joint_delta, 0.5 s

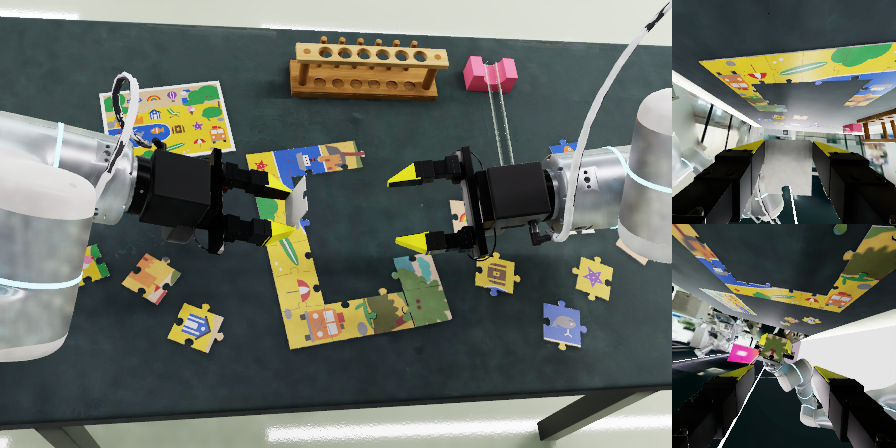R joints 10 -42 2 101 53 45 45, 548 -8 159, -3 98 -21, -97 -8 -23, 66. L joints 15 -31 -2 121 -39 51 -46, 568 137 119, 1 -94 -35, 100 2 -5, 48. Camera 145 206 850, 48 -16 -86, -7 -99 15

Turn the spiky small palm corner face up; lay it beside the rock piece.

R436426544442608455523501 L620429371525353444696494
